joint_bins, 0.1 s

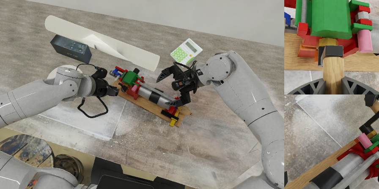R joints 34 -54 -38 -80 64 -19 70, 440 -46 238, -16 63 -76, 76 57 31, 89. L joints 118 27 -119 -121 -149 36 21, 420 159 181, 39 -43 -81, -27 -90 34, 18. Camera 105 -29 965, 38 9 -92, 23 -97 0

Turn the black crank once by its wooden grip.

128 128 128 128 128 128 128 254 130 124 130 131 136 130 124 0
